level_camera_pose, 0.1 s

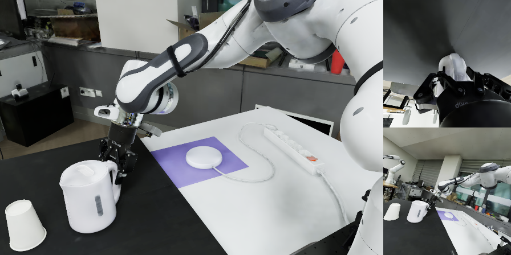R -235 539 744, -27 91 -31, 76 0 -65, 66. Camera 650, 0 45 89, 100 0 0
R441635436473591469576500435066

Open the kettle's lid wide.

R442633436474591469576500435067
